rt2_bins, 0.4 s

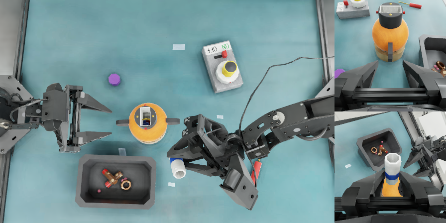R -124 3 185, -23 80 -55, 50 58 64, 23. L -33 171 87, 1 -88 -47, -100 -3 3, 47. Camera -151 35 781, 20 -2 -98, 0 -100 2

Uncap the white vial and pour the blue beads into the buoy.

0 124 124 113 126 159 119 255 129 129 126 129 128 128 72
